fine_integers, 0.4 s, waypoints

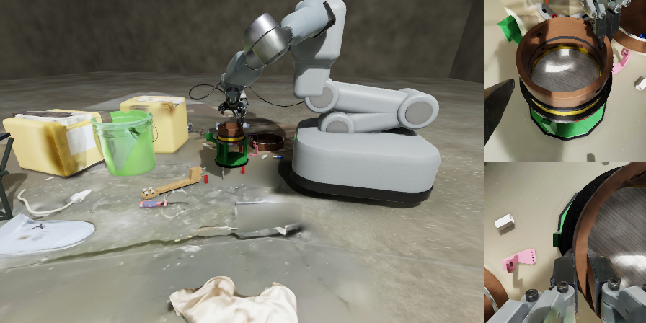R 352 -101 210, -17 19 -97, 80 60 -2, 10. L 368 20 306, 19 -74 -64, -97 -25 0, 100. Camera 43 1275 603, 20 -89 -40, -98 -22 0
35190,-10140,20997,-13012,-25917,-1468,1008,36834,1955,30626,19433,-15034,9063,9998

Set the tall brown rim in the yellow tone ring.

35212,-10123,20712,-13005,-25906,-1471,0,36851,1948,30617,19441,-15022,9077,10137
